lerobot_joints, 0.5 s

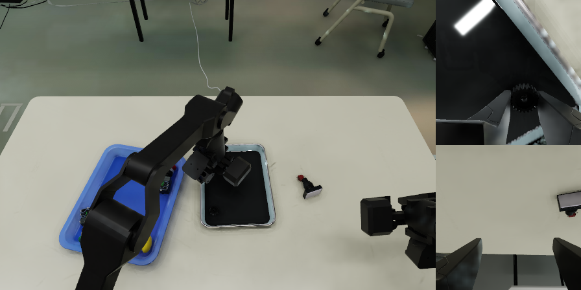R joints -26 70 47 -33 -19 155, 301 -337 129, 62 5 -78, -8 100 0, 55. L joints -28 142 125 -65 0 -168, 455 11 18, 12 -6 -99, 64 77 4, 17. Camera 69 7 649, 58 0 -81, 0 -100 0
{"right_j1.pos": -26.4, "right_j2.pos": 69.5, "right_j3.pos": 47.0, "right_j4.pos": -33.1, "right_j5.pos": -18.8, "right_j6.pos": 154.7, "right_grip.pos": 64, "left_j1.pos": -27.8, "left_j2.pos": 142.1, "left_j3.pos": 124.6, "left_j4.pos": -64.7, "left_j5.pos": -0.4, "left_j6.pos": -167.9, "left_grip.pos": 19}

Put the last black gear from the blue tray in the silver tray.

{"right_j1.pos": -26.4, "right_j2.pos": 69.5, "right_j3.pos": 47.0, "right_j4.pos": -33.1, "right_j5.pos": -18.8, "right_j6.pos": 154.7, "right_grip.pos": 65, "left_j1.pos": -27.8, "left_j2.pos": 141.9, "left_j3.pos": 124.4, "left_j4.pos": -64.8, "left_j5.pos": -0.4, "left_j6.pos": -167.9, "left_grip.pos": 37}
